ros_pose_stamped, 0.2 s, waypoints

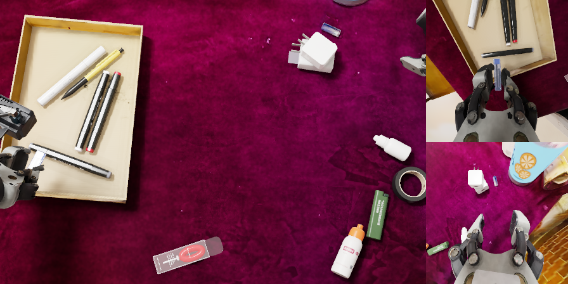R 574 -300 106, 44 55 -71, 78 -63 0, 59. L 384 305 78, 41 -20 -89, -43 -90 0, 13. Camera 218 21 911, 24 0 -97, 0 -100 0
right_pose: {position: {x: 0.5743, y: -0.2999, z: 0.1065}, orientation: {x: -0.835, y: -0.399, z: -0.342, w: 0.164}}
right_gripper: {position: 0.0586}
left_pose: {position: {x: 0.3837, y: 0.3051, z: 0.0780}, orientation: {x: 0.948, y: -0.216, z: 0.230, w: 0.054}}
left_gripper: {position: 0.0133}

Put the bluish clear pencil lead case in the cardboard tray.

right_pose: {position: {x: 0.5742, y: -0.3000, z: 0.1062}, orientation: {x: -0.835, y: -0.400, z: -0.341, w: 0.164}}
right_gripper: {position: 0.0588}
left_pose: {position: {x: 0.4212, y: 0.2962, z: 0.0754}, orientation: {x: 0.942, y: -0.236, z: 0.232, w: 0.058}}
left_gripper: {position: 0.0000}
